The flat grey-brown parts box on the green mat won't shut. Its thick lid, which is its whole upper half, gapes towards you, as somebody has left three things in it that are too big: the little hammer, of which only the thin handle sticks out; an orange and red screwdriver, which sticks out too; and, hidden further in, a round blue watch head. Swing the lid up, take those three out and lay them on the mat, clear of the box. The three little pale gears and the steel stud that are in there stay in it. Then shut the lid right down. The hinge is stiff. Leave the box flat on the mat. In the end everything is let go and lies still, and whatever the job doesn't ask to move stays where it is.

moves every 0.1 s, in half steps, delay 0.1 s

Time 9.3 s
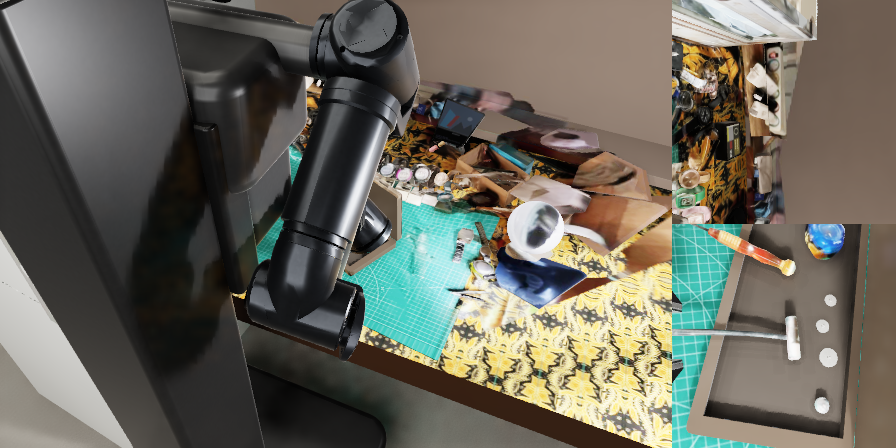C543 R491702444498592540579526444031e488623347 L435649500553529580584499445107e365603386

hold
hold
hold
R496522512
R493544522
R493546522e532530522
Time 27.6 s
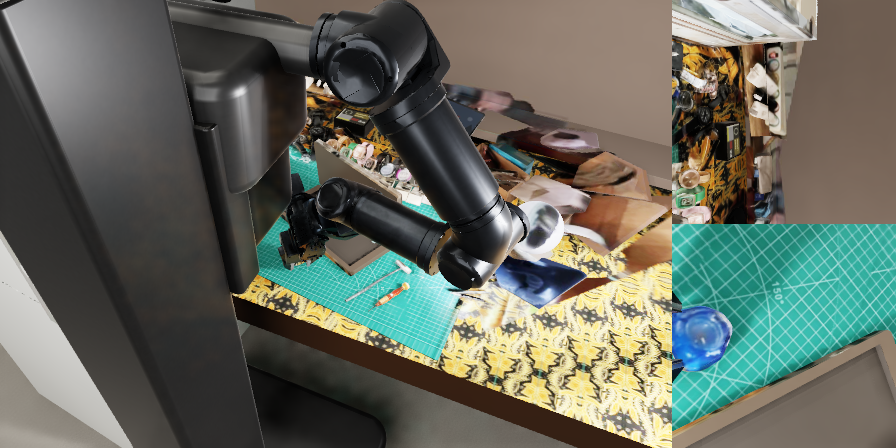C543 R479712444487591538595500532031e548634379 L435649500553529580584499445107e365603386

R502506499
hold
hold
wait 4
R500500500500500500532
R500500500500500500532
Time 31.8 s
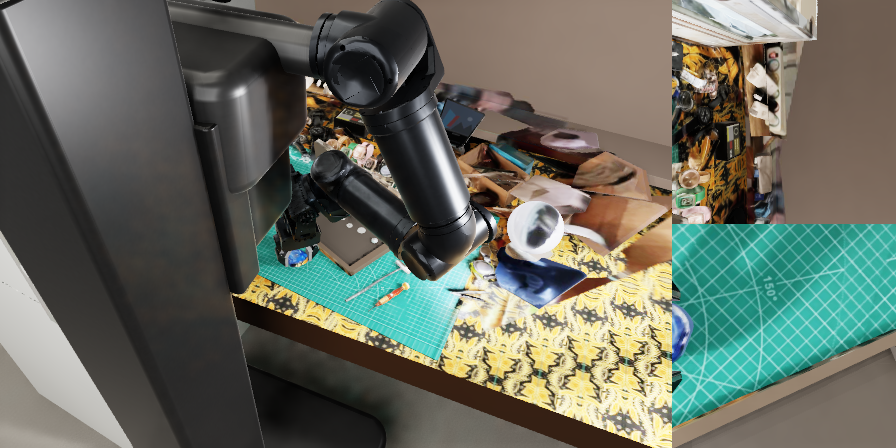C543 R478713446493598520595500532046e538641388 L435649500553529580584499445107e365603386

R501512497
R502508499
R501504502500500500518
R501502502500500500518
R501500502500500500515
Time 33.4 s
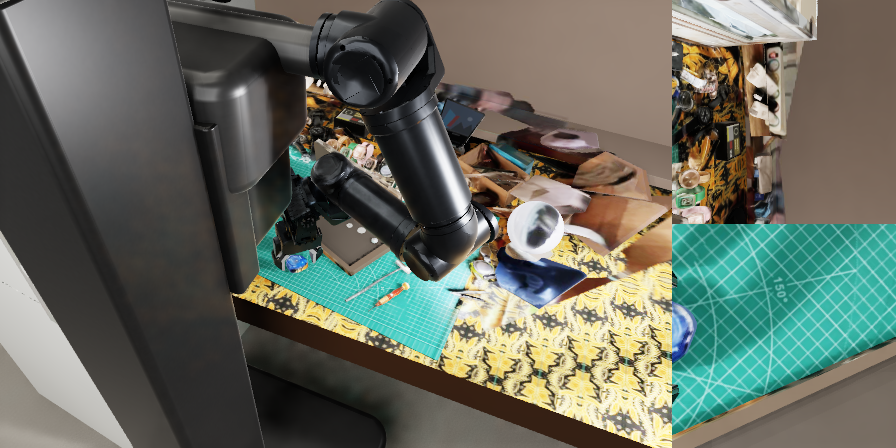C543 R478712445493598519595500533062e540639387 L435649500553529580584499445107e365603386

R551408490510490500500
R596428481515482497493
R621452479522478497493
R637460475523476494489
R634456470521474495493
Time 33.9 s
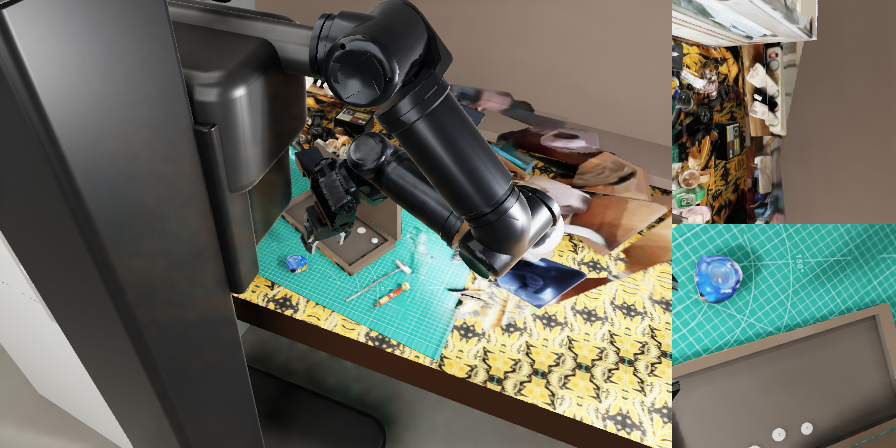C543 R496696442489595531590496544056e558625379 L435649500553529580584499445107e365603386

R633454482521474495491
R634456491520474494494
R623458521517478493493
R611462539513480494500
R587466554514486495500
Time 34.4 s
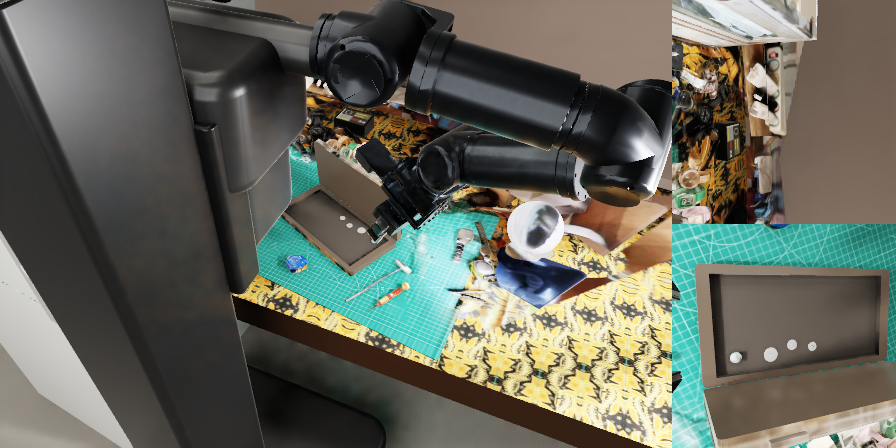C543 R525685443481588544578486561045e581586372 L435649500553529580584499445107e365603386

R571472551511490495500
R542482537508494497500
R528486527505496497500
R512494511
R507496507
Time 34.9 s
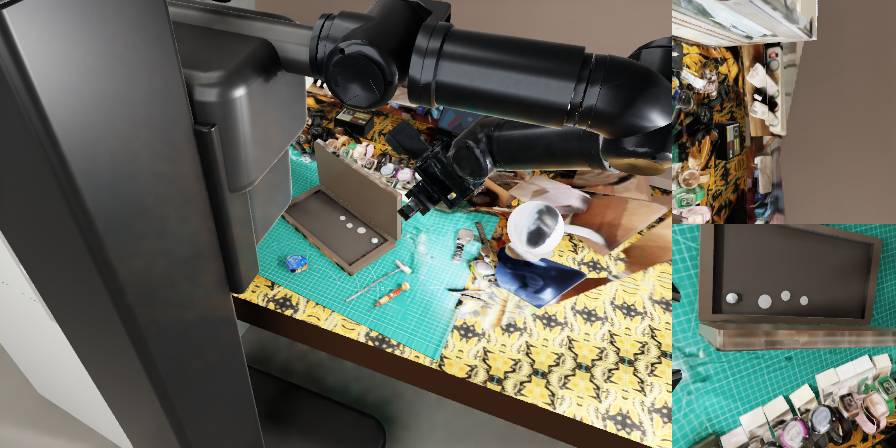C543 R537680452480585548573480565044e582577372 L435649500553529580584499445107e365603386

hold
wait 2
R489500512
R477502523
R451504545501498502494
R434506564502498503494
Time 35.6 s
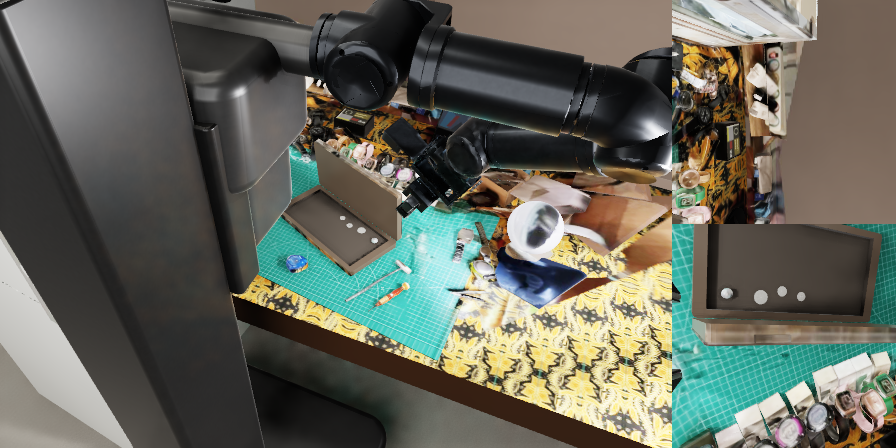C543 R536681455481586548573480566043e582582373 L435649500553529580584499445107e365603386

R424504552505500504494
R424502527
R428508486503498498500
R431512462505498497500
R433526444503498498500
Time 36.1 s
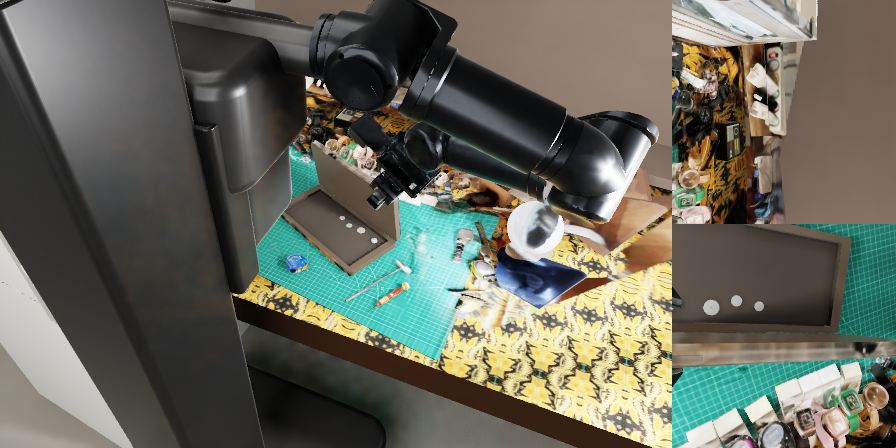C543 R521682461483584551572476565037e577601377 L435649500553529580584499445107e365603386

R436534442503500498500
R439546442501500497500
R443552444501498497500
R450560452502498496500
R455564455502500496500e461542478
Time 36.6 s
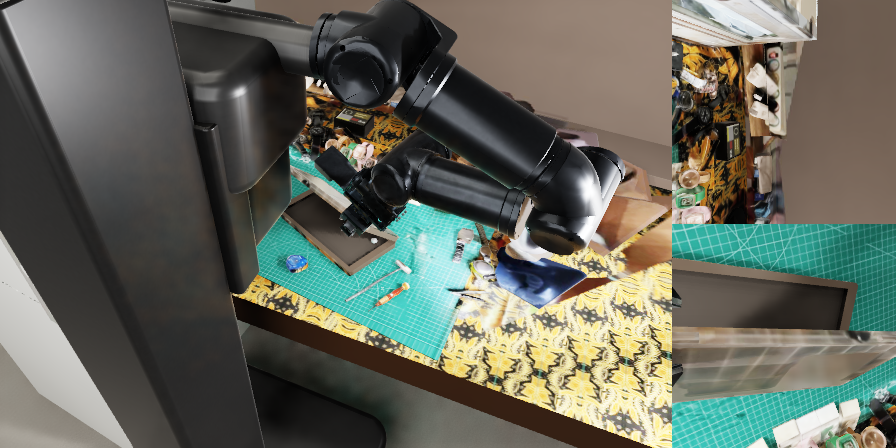C543 R508692451487582556570468563037e571610374 L435649500553529580584499445107e365603386

R461570461501500497500e459542479
R466572465501500497500
R478560474501500497500
R483546482501500497500
R490528492
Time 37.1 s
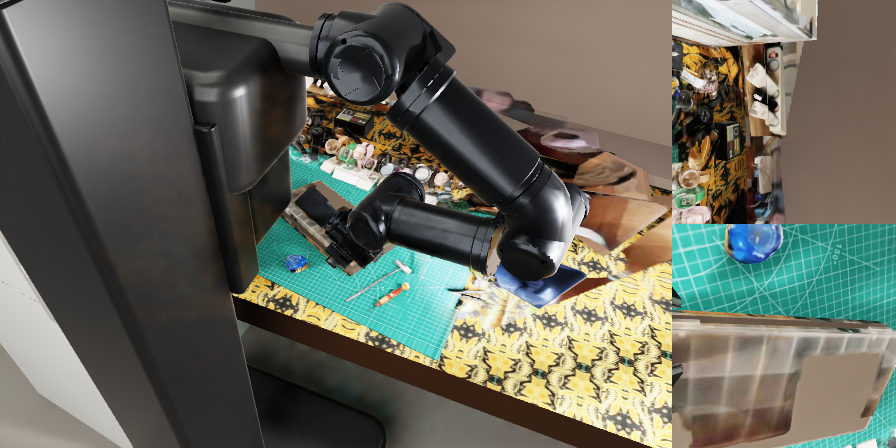C543 R502708444491580559569463562037e563619371 L435649500553529580584499445107e365603386

R493518493
R495510496
R498510494
R499510491
R499508491
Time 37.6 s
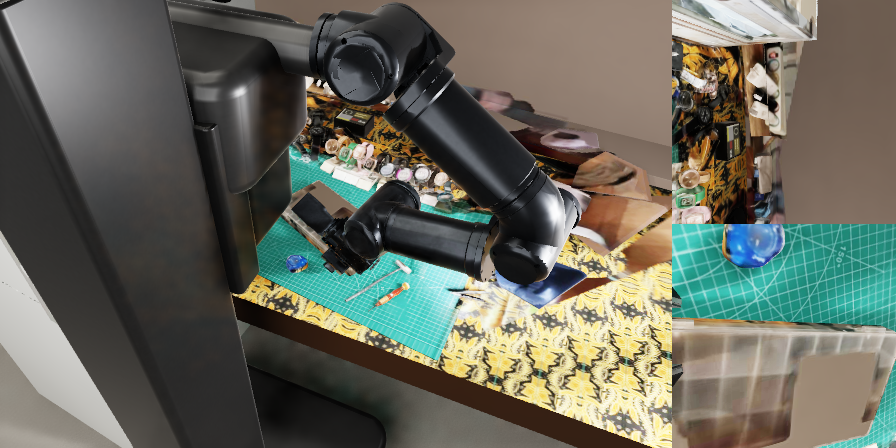C543 R501709445490580560569462562037e562620370 L435649500553529580584499445107e365603386

R499508491
R499508491
R499508491
R500508490
R500508490
R499508491
R506462484
R512416475
R525390469502500499512
R536392456500500500513
R525440466498500501510
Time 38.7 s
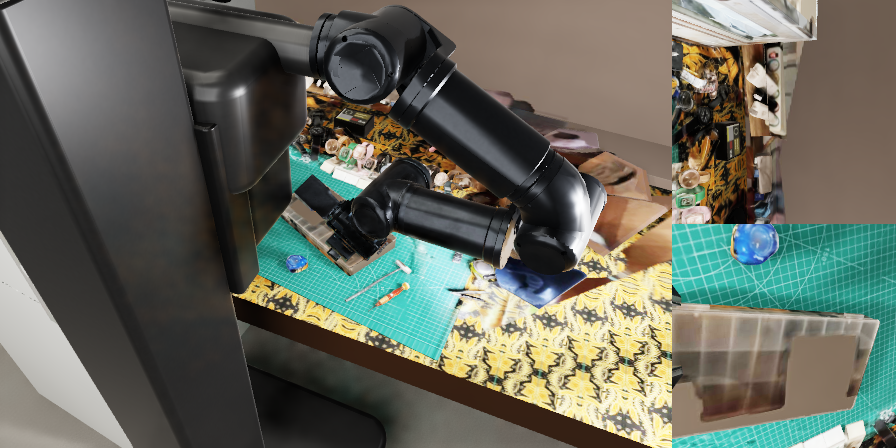C543 R504693440491580559569463562043e567612368 L435649500553529580584499445107e365603386

R511480488
hold
hold
hold
hold
